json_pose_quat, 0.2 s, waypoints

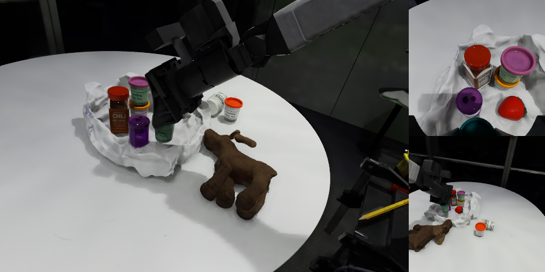R 519 154 78, 73 21 -65, 28 -96 0, 47. Camera 201 482 360, 45 -69 -56, -78 -61 14
{"arm": {"position": [0.519, 0.154, 0.078], "rotation": [0.060, -0.899, -0.126, -0.416], "gripper": 0.047}}

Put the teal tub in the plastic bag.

{"arm": {"position": [0.516, 0.156, 0.056], "rotation": [0.061, -0.898, -0.129, -0.416], "gripper": 0.003}}
